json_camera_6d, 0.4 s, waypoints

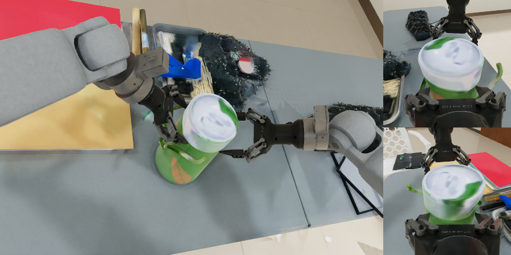R 74 17 785, -97 1 26, 13 -85 51, 94. L -10 -5 757, 50 41 76, 0 88 -48, 94. Camera 811, 40 -43 -81
{"right": {"position": [0.074, 0.017, 0.785], "rotation": [-0.222, -0.530, -0.818, 0.129, -0.848, 0.515], "gripper": 0.094}, "left": {"position": [-0.010, -0.005, 0.757], "rotation": [0.865, -0.236, -0.442, -0.003, 0.880, -0.476], "gripper": 0.094}}

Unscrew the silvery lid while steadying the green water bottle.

{"right": {"position": [0.096, 0.012, 0.793], "rotation": [-0.210, -0.445, -0.871, -0.023, -0.888, 0.459], "gripper": 0.102}, "left": {"position": [-0.021, -0.030, 0.736], "rotation": [0.847, -0.173, -0.503, -0.130, 0.850, -0.510], "gripper": 0.102}}
